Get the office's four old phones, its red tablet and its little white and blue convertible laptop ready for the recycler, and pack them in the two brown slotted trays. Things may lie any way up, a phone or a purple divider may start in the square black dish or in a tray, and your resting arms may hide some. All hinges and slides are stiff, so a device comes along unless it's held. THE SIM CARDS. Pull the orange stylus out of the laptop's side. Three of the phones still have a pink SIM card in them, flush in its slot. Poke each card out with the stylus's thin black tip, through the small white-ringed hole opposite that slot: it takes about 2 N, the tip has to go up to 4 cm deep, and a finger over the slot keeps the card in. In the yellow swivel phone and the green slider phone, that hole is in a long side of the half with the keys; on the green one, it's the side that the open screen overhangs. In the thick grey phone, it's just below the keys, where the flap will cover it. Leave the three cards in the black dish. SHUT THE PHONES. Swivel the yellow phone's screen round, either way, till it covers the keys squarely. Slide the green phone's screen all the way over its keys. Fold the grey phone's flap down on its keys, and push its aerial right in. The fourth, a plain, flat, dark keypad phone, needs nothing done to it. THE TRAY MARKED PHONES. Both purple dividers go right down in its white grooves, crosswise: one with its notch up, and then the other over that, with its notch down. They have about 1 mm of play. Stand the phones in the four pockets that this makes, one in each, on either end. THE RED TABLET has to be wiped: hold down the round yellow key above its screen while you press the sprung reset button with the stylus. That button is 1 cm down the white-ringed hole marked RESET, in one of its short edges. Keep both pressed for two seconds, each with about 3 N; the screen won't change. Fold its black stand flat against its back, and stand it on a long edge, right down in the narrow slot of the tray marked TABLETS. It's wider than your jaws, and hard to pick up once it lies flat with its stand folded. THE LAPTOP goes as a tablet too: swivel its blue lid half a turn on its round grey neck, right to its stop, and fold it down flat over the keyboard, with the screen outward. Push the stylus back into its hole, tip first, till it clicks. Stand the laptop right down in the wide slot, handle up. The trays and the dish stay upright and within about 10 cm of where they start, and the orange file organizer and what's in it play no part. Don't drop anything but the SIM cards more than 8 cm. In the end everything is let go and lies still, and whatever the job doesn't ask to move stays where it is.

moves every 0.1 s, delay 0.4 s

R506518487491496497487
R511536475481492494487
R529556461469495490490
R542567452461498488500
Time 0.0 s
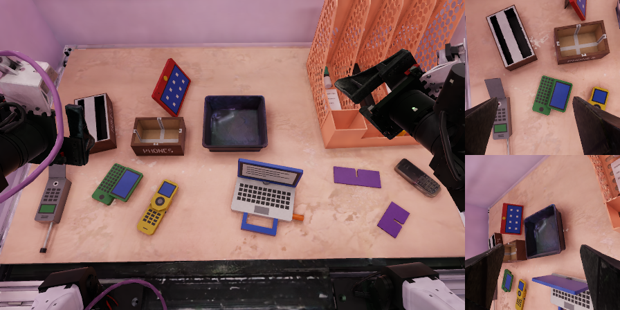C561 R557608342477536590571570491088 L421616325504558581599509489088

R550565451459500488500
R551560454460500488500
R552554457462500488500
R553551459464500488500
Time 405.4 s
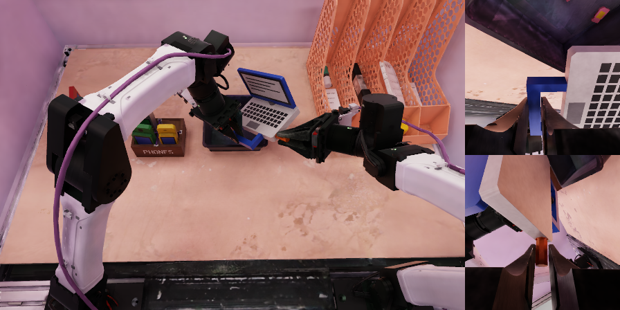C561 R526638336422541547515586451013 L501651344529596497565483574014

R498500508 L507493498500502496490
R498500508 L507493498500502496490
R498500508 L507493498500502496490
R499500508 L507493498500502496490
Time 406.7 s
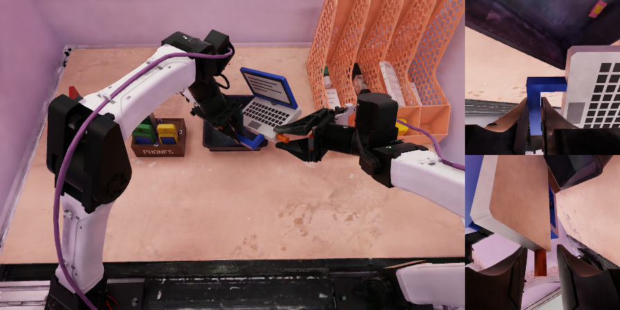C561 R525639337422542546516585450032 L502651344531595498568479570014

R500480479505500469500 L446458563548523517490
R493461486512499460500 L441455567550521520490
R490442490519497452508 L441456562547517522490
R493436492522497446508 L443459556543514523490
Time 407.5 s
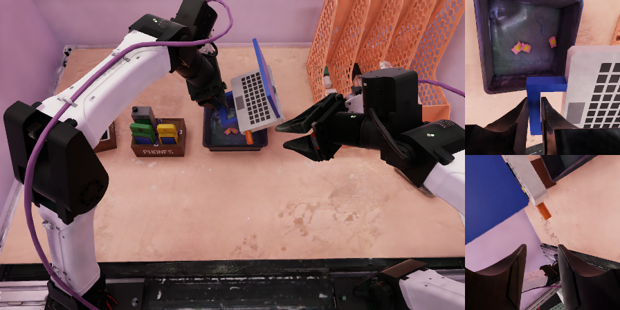C561 R523619328441561553547579461037 L491637362531587538593464508014

R504476533527503442500 L470488520511491508490
R501478536527502446500 L472488519510490506490
R500486538525503454500 L472488519510489506490
R499490539524503460500 L473487519510489505490
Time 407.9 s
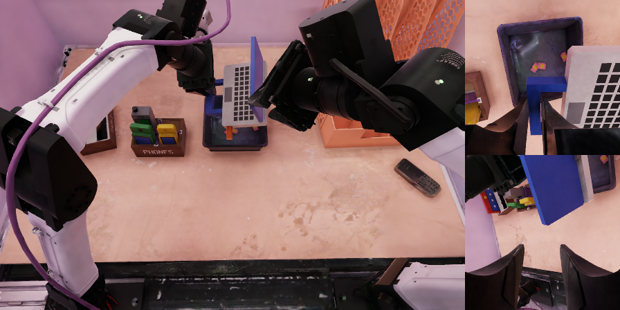C561 R511599330468566568582555486040 L486633367528583549596474489014

R504496534520504467500 L475487518509489505490
R505495530517503473500 L480489515508491504490
R508503525512503479500 L488495510505493504490
R510515522507503481500 L494501505502496503490
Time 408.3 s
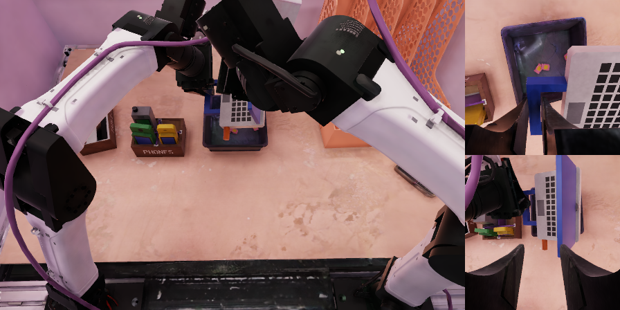C561 R504595339491557582598520497040 L485633367527583549596475488014

R511516515504503486500 L498504502500497502490
R510510511503502491500 L500505500
R510501508503502495500 L501505499
R510496506503503497500 L502505499
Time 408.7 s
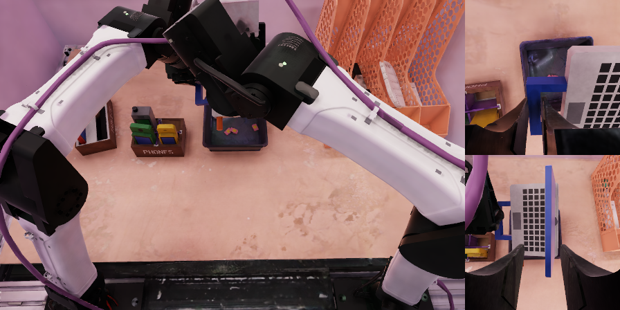C561 R502597348506543590600491498040 L479628371521579558598479493014

R511494505503503498500 L503504499
R511495504502503498500 L503502499
R509496503501502498500 L503502499
R509496502 L503502499
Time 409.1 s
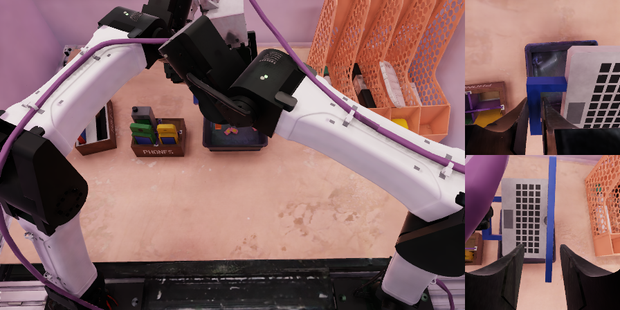C561 R502602350508542591598482499040 L477629372518579559598481496014

R507496501 L503502499
R505497500 L502502499
R502497498 L502502500
R502497498 L501502500
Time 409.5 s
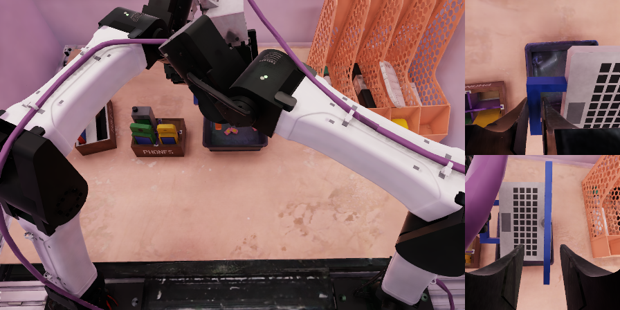C561 R503602351510540591598481498040 L477629372518579559598480496014

R501497498 L501502500
R502497498 L501502500
R501498498 L501502500
R501498498 L501502500
R501498498 L501502500
L501502500
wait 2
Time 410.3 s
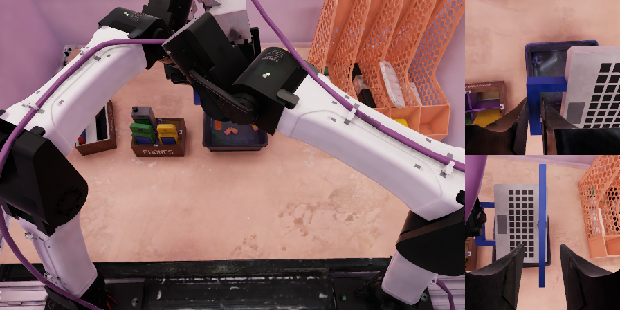C561 R504601351511540591598480497040 L477629372518579559598480496014

hold
hold
hold
hold
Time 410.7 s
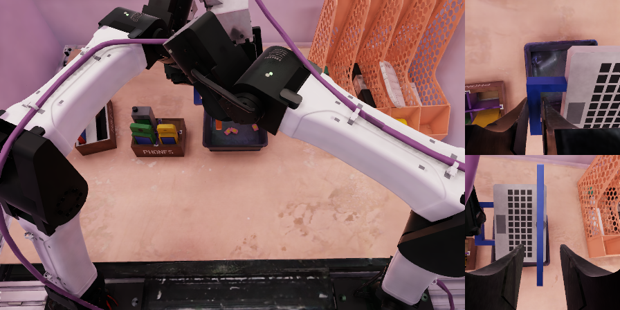C561 R505601351511540591598480497040 L478629372519579559598480496014

hold
hold
R499504508
R500507514501500501500
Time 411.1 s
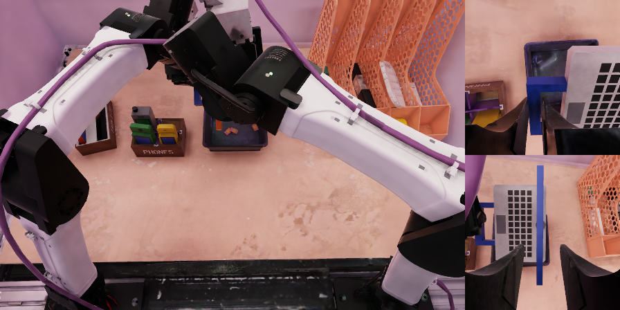C561 R505601351511540591598480497040 L478630372518579558598480496014

R500509516
R499511518
R496509516
R494508515
R493509512
R493512512
R494514513
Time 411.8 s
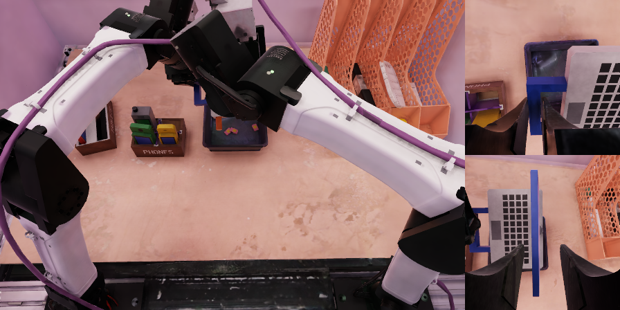C561 R506602354513539591598480495040 L478630372518579558598480496014

R494516514
R494517514
R493516512498498499500
R492517509498498499500
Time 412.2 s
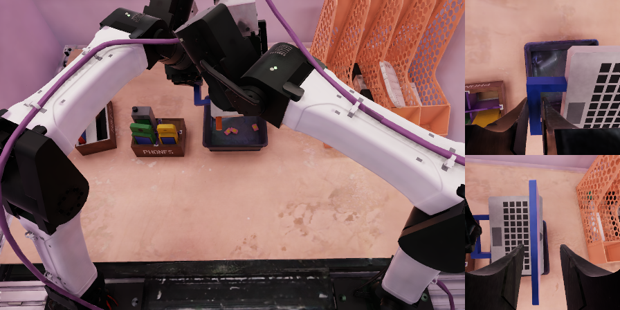C561 R507601356512538592598482494040 L478630372518579558598480496014

R491517508498498499500
R491517507498498499500
R492517507498498498500
R492517507497498498500
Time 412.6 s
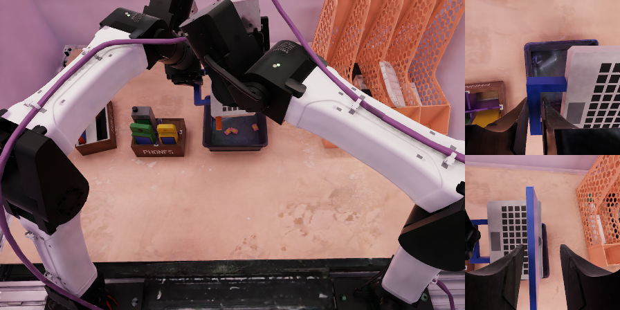C561 R507601358512538592598483494040 L478630372518579558598480496014

R493516507497498498500
R495513505
R497505503499499500460
R499498500501500501460
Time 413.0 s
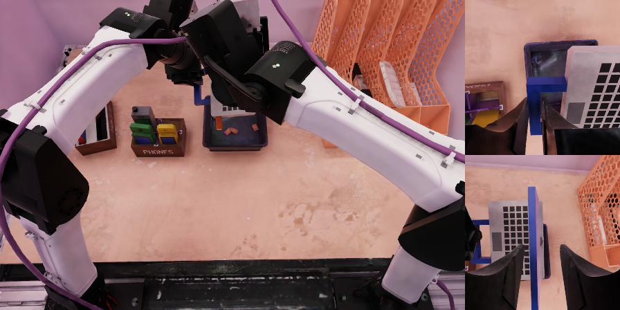C561 R507601359511538592598483495040 L478629372518579559598480496014

R500496499501500501475
R500496499501500501494
R500496499501500501494
R500496499501500501494
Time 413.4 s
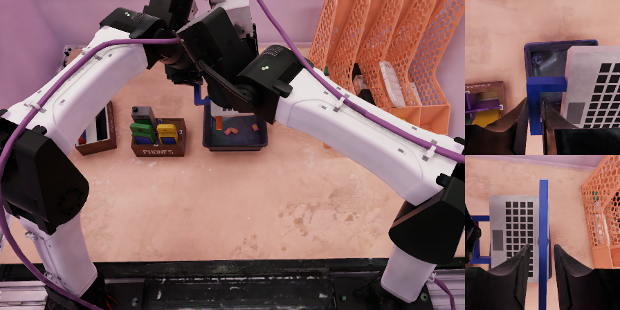C561 R505606360511540591598480497026 L478629372518579559598480496014

R500497499
R500497499
R500496499
R500496499
R500496499
R501496500
R501496500
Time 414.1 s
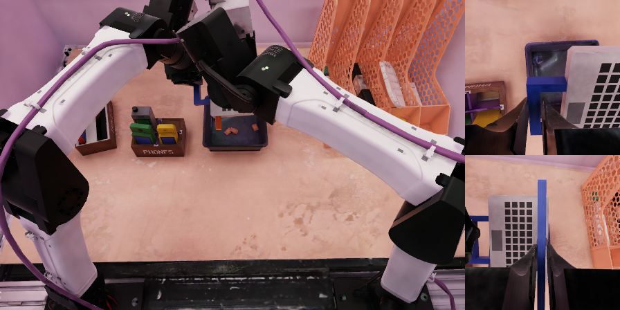C561 R505606360511540591598480497008 L477630372518579559598480496014

R501497500
R500496499
R501497499
R501497500
R501497500
R501497500
R500497500
R501497500
R500497500
R500497500
R500498500
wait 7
R504498500500498507494
R508499500500495514494
R515499500500489527494
R521501502499484537494
R523505505499481545494 L497501501
R521508509499478548494 L495501501
R516514512499477550494 L492501502500498503490
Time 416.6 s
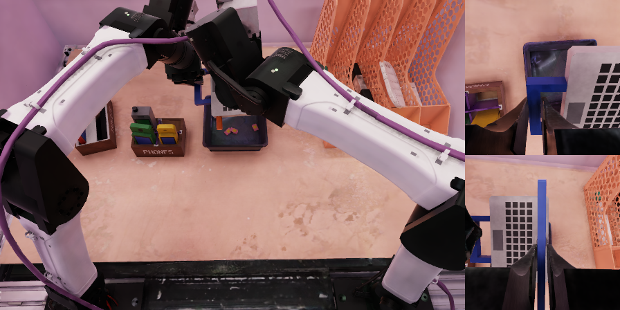C561 R507605360506540591599487500008 L478629372520579558598479495014

R514519514499477550494 L490502502500497503490
R511523515499476551494 L491502501500498503490
R510525515498476551494 L492502501500498503490
R507525514498477549494 L494502500
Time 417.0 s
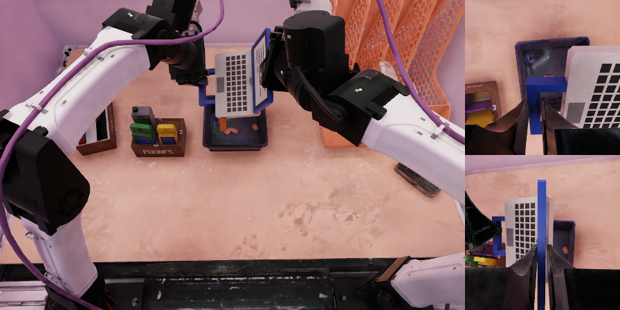C561 R517606359473536589594531516008 L481629371522578558597477493014

R504524514498478546494 L496502499
R501520511498482538494 L497502499
R502515507498486532494 L501501498
R502507503498491521494 L505500498
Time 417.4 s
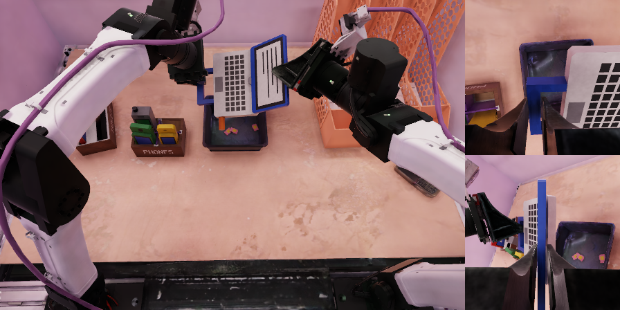C561 R523612362442515580563571532008 L479629372519578559598480495014

R502503501499495513493 L506500498
R501500500499497508494 L506500498
R500500500499498506494 L505500499
R499501501499498505494 L504500499
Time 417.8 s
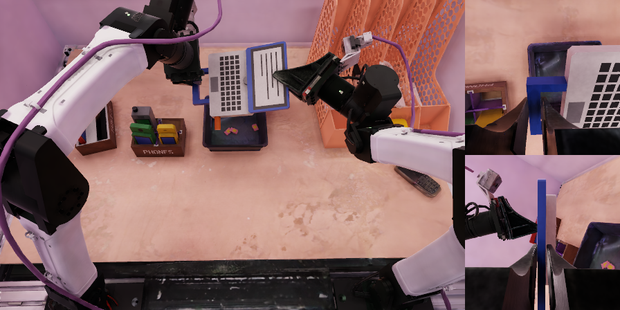C561 R524619366428494570529588537008 L477629372516579559598482497014

R499502502499498504494 L503500499
R499502502499498503493 L503500499
R499501501 L502501499
hold
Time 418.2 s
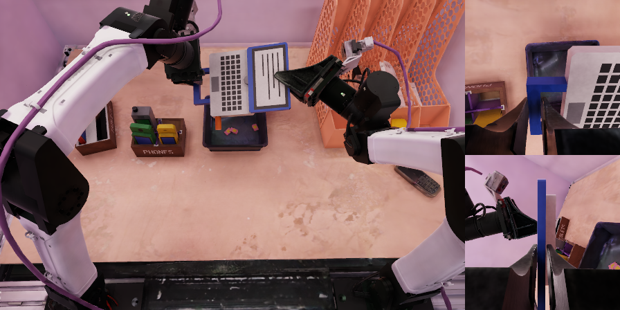C561 R524618366428490568523590538008 L477629372518579559598481496014

hold
hold
hold
L500501500499500500521
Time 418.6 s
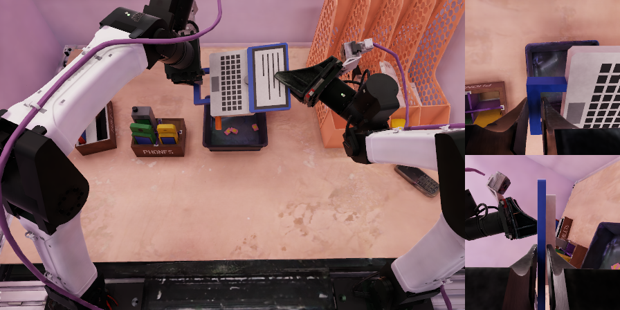C561 R525619366427488567520590538008 L477629372518579559598481496014

L500500500499500500521
L500500500500500500519
hold
hold
L498501501
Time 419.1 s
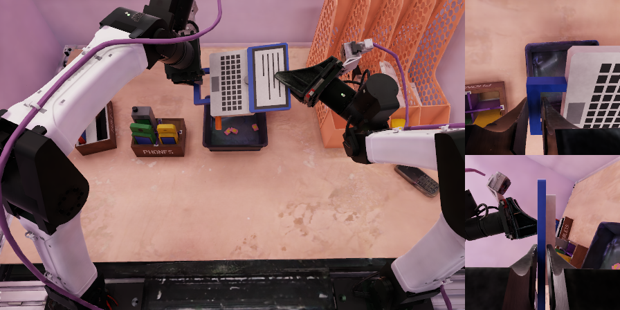C561 R524619366427488567519591537008 L478629372518579559598480496023

L498500501
L494497489497499502500
L491493478495499504500
L497478474496499498500
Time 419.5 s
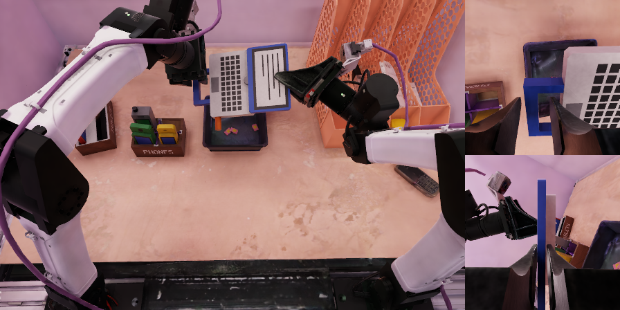C561 R524619366427488567519591536008 L478629372519579558598480495034

L504462473499499492500
L512455480502500477500
L517455486503502465500
L513461488503503454500
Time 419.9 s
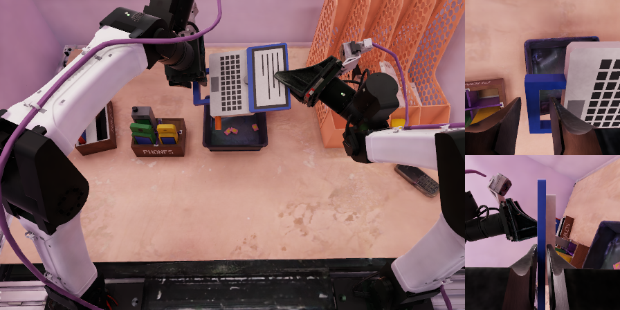C561 R524619366427488567519591536008 L477630370518581556598481496034

L506468491502504448500
R514503499492506505494 L498473491499502445526
R528507498485512509494 L498470488499503444526
R545511484474522515494 L498472483499504447519
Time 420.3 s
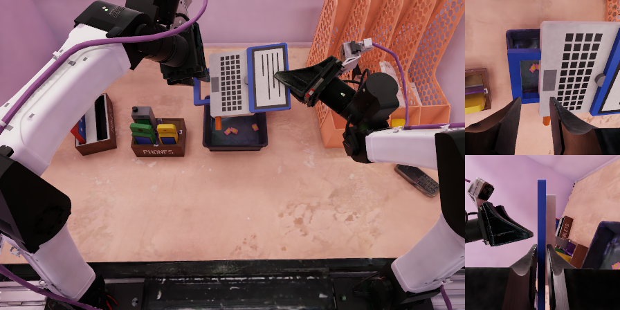C561 R524619366427489567519591537008 L481619364533575558593462495034

R560513470467531520494 L496475479500505449500
R543497453472533521494 L492482480500503453500
R521482447480532521494 L489489481500501456500
R498480454487524517494 L490491485502500464500
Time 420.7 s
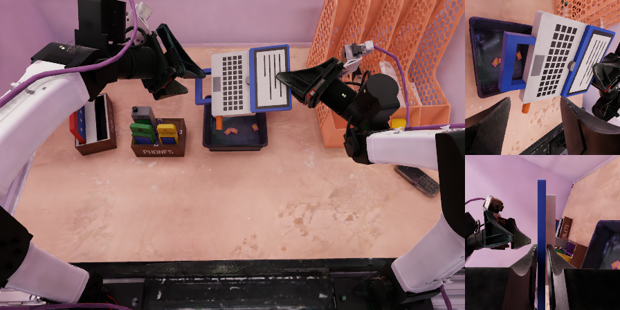C561 R527621366430491571519594530008 L477618360562554557565424502059

R482488460489516514494 L493491488503500471500
R483501474489512511494 L496484494506501481500
R488511483489511509494 L497485498506501488500
R487510485491508507494 L497491500504501494500
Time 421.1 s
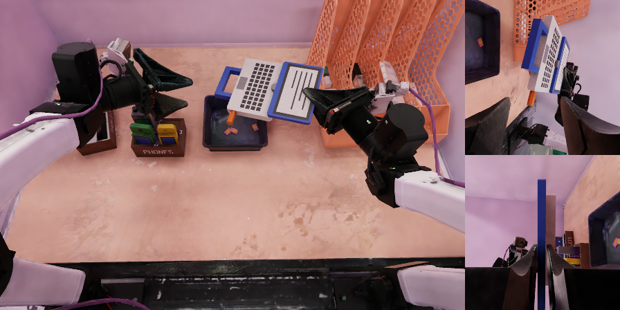C561 R538619353455501589509600503008 L474621354577527557526404510060

R483501483495504507494 L496501500501501497500
R488495486499502506494 L495508500
R496491490501501506494 L495510500
R501489494502501506494 L497510500
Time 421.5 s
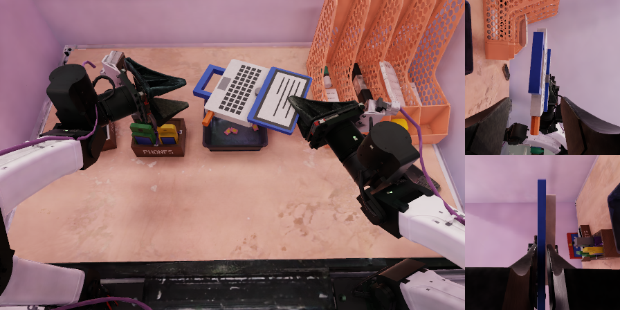C561 R529615343460504592501600496008 L474616351581509558507400506060

R501488494502500507494 L498507500
R501487494503500507494 L499503500
R500487494503500507494
R500489495503499506494
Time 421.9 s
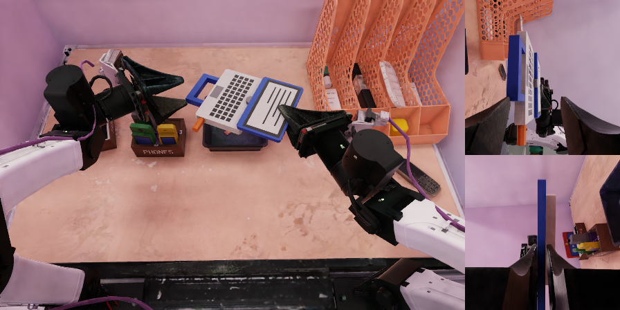C561 R525617340463508592502600492008 L473616351581507558505400505060

R501492496503499504494
R501497498
hold
hold
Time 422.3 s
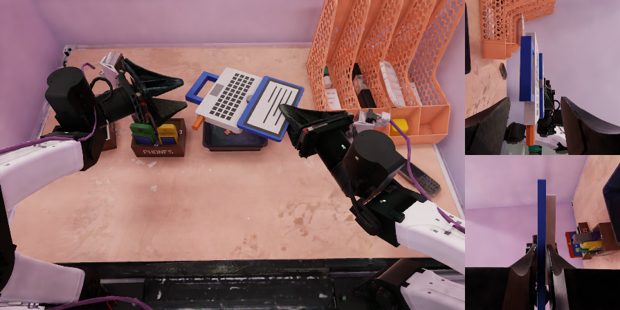C561 R525616339463507593499600492008 L473617351581507558505400506060

hold
hold
hold
R500502501
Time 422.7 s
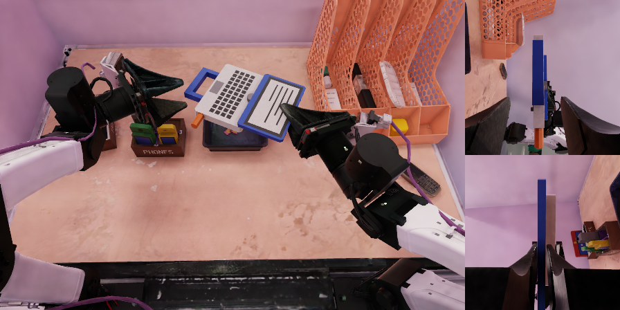C561 R525614339463504593496600494008 L473617351581507558505400506060

R500503501
R500503501
R499503500
R499503500
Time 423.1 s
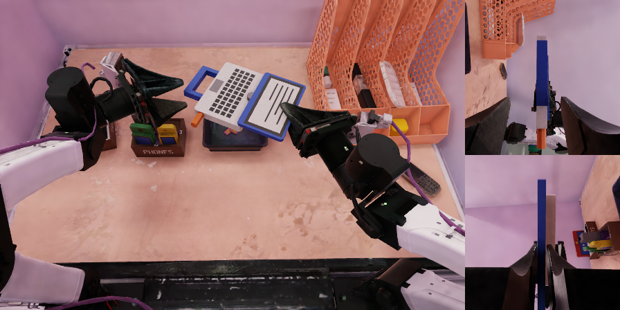C561 R525614339462503593495600495008 L473617351581507558505400506060

R500502501
R500502501
R500502501
L510498507500499500500
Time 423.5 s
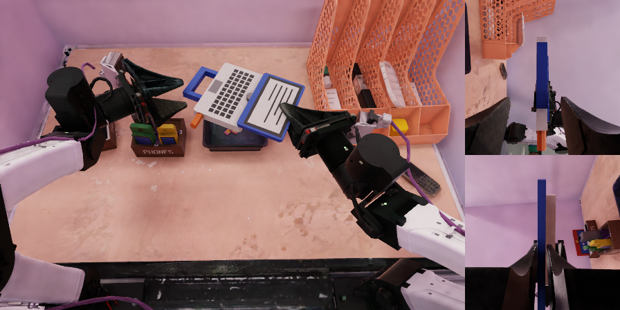C561 R525614338462503592495600495008 L473617351581507558505400506060

R500502501 L518496512
L521495514501498500500
L523489516
L521487514503498499500
L518486515503498499500
L516487513502498499500
L515487511502498499500
L514488510
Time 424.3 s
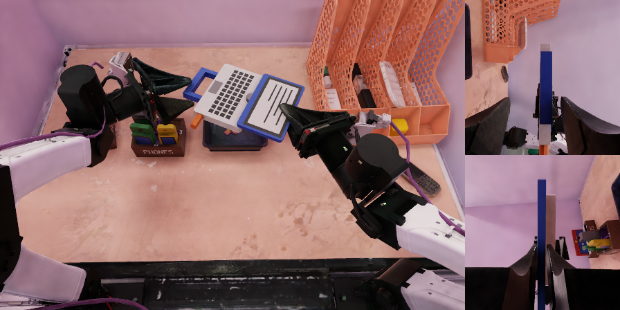C561 R525614339462504592496600494008 L477619355581509558506400507060

L514490509
L514491509
L514490508
L511489506
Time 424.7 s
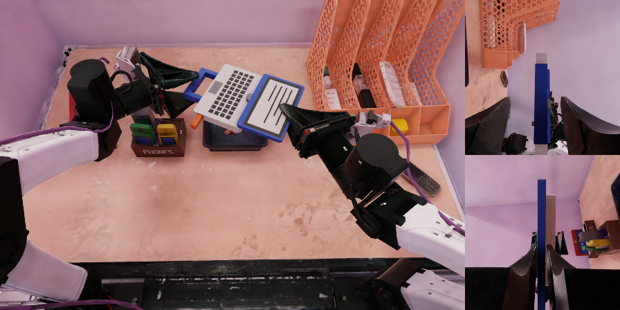C561 R525614339462504592496600494008 L480618358580509560506400506060

L509488504
L507489503
L507489503
L507489503
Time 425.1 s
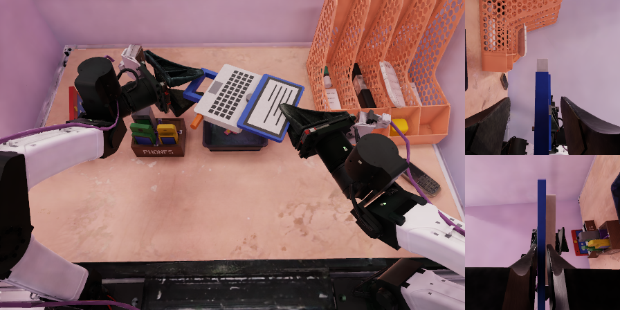C561 R525614339462504592496600494008 L482619360579509560506400507060

L507489502
L507490502
L504494501
L502497500500500499460
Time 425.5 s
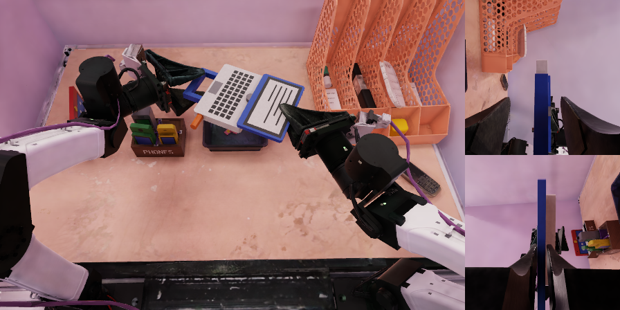C561 R525614339462504592496600494008 L482619360579509561506400506060

L500499500500500499460
L500500500500500500460
L500500500500500500479
L500499500501500500483
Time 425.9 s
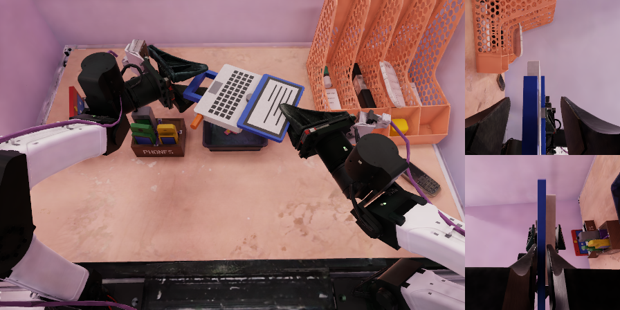C561 R525614339462504592496600494008 L484616360580507560505400505054

L500499500501500500487
L500499500501500500487
L500499500501500500487
hold
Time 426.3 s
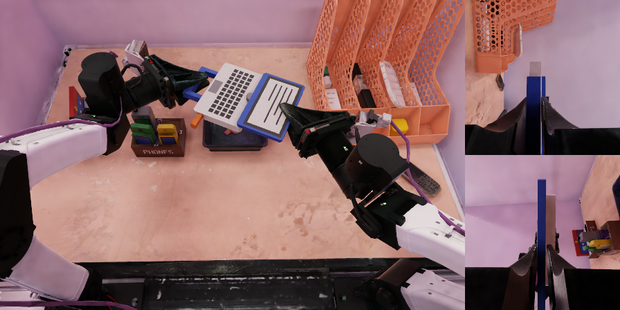C561 R525614339462503592496600495008 L484616361579508560505400506014

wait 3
R502497503501494491494 L502497502505504501490
R504492505502488482494 L505495504508508503490
R503487506504483473494 L508491505512511505490
R500483503507480467494 L511488501515514506490
R495483497509478463494 L512489496516516506490
R493487494510478461494 L513493493515517507490
R489489490512479459494 L514497491514518508490
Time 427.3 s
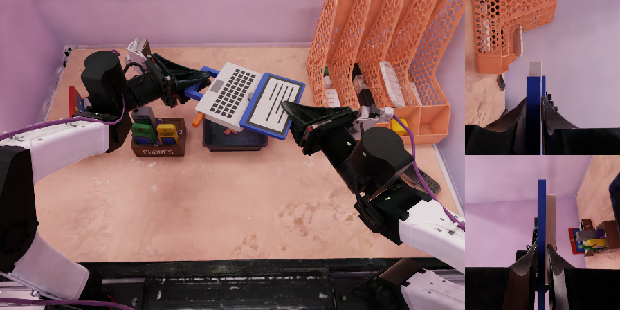C561 R526613341458506590502600494008 L486616362581507559506400504014

R485490488514479458494 L513499491513517508490
R483492487516481456494 L512500491512516509490
R483493486518483455494 L512502491511516509490
R482495483520485454494 L513502490511515509490
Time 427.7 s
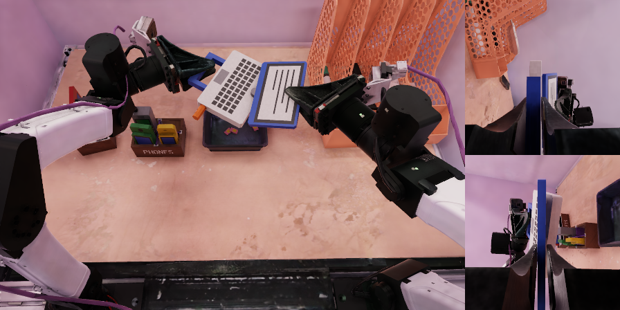C561 R527606343447513584531595505008 L489610365586501551509401487014

R481496481522486454494 L514503490510514509490
R483499481523487458494 L515503490510513509490
R485501482524486462494 L516502491509513509490
R491503485523483470494 L515501492509512508490
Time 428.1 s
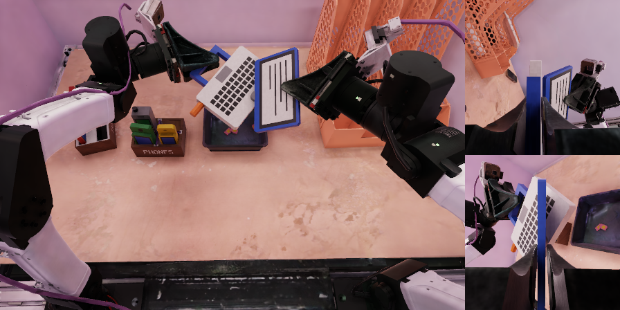C561 R525602343443521579559578521008 L491607365591500542513405473014

R495503487522480476494 L515499491509511508490
R496503486521478480494 L514497489510510507490
R495504485521475482494 L512495488511511507490
R493505483521474482494 L512496488512511507490
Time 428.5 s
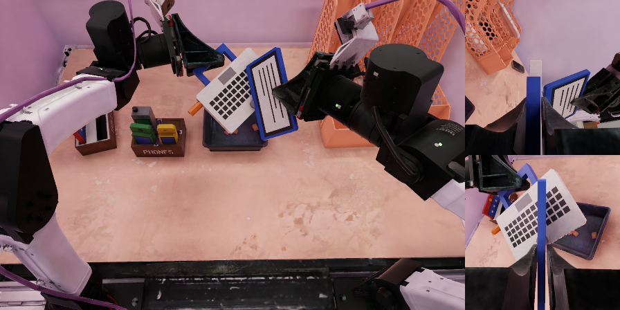C561 R520600338443526578580540544008 L494605364596503529516411458014

R492506484521474482494 L512497488512511508490
R492507483521474481494 L511498487512511508490
R492508483520474480494 L511499486512510508490
R492509483520475479494 L511499486512510508490
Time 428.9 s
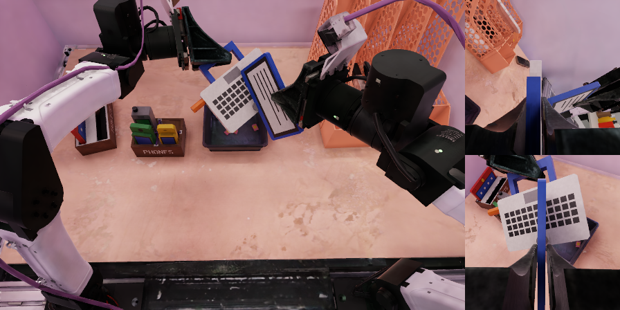C561 R519599336437523574577519561008 L498603363597506524518416449014

R492510483520475478494 L511501486512509508490
R491512482519476477494 L512502485511509508490
R491512482519477476494 L511503485511508508490
R491511484517477476494 L511503485511508508490
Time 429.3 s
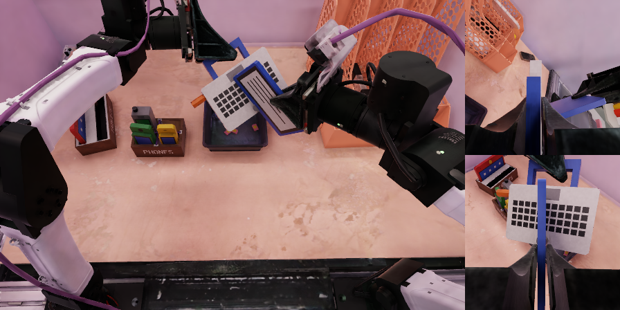C561 R517599334424521562562492578008 L500599362598510517519424437014

R491510485516477475494 L510502486511507508490
R490510488514477474494 L508502486511506508490
R491511489511477474494 L508504487511506508490
R491512489509478473494 L509505486510505509490
